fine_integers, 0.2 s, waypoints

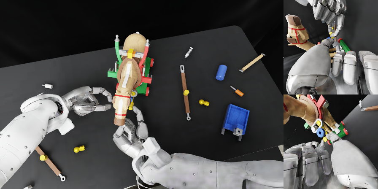R 448 39 93, 92 -26 29, -29 -95 9, 16, tips -38 -88 191, -35 -110 192, -18 -80 94, 2 -81 88, 23 -81 82. L 476 108 98, -38 -84 -38, 83 -13 -55, 20, tips -39 85 193, -38 112 193, -17 77 97, 3 78 91, 24 78 85. Camera 265 36 727, 33 -7 -94, -21 -98 0
44771,3859,9277,17092,-1567,22740,1568,-3753,-8825,19135,-3527,-10950,19176,-1833,-7973,9392,179,-8057,8782,2295,-8116,8183,47592,10780,9752,15118,18613,-15576,2044,-3867,8464,19282,-3764,11221,19310,-1717,7730,9739,258,7763,9145,2408,7832,8506

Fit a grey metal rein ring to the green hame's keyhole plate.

44775,3886,9282,17099,-1592,22743,2684,-3955,-8404,19327,-3639,-11343,19322,-1833,-7974,9391,178,-8059,8780,2298,-8111,8189,47581,10800,9729,15125,18622,-15585,2257,-3843,8513,19261,-3751,11176,19291,-1717,7730,9739,257,7764,9143,2404,7839,8497
